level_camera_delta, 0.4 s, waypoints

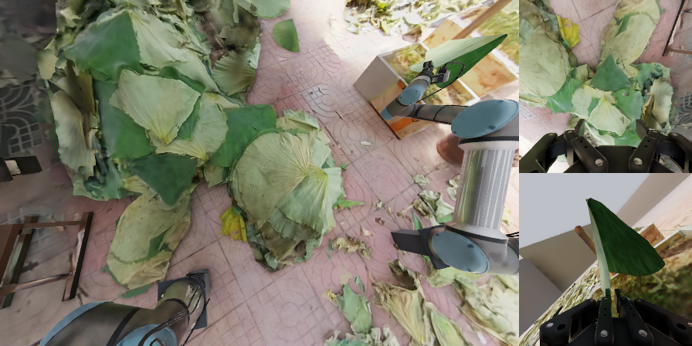R 975 527 766, 69 8 71, 49 67 -55, 11. L -336 211 63, -7 87 49, -99 -1 -13, 88. Camera 826, 8 96 28, 100 -8 0

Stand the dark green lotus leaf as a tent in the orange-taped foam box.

R500510496496497495499
